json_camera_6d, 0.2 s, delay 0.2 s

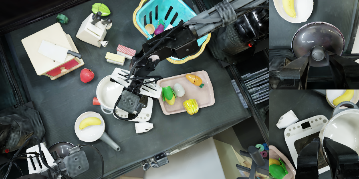R -21 36 579, -28 59 76, -91 -42 -1, 2. L -228 223 521, -1 12 99, 41 91 -10, 26. Camera 714, 1 -12 -99
{"right": {"position": [-0.021, 0.036, 0.579], "rotation": [-0.307, 0.691, -0.655, -0.908, -0.418, -0.015], "gripper": 0.002}, "left": {"position": [-0.228, 0.223, 0.521], "rotation": [0.913, -0.404, 0.058, 0.408, 0.907, -0.102], "gripper": 0.026}}

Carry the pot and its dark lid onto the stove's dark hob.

{"right": {"position": [0.019, 0.036, 0.583], "rotation": [-0.302, 0.689, -0.658, -0.909, -0.416, -0.018], "gripper": 0.000}, "left": {"position": [-0.228, 0.223, 0.522], "rotation": [0.914, -0.401, 0.059, 0.405, 0.909, -0.102], "gripper": 0.000}}
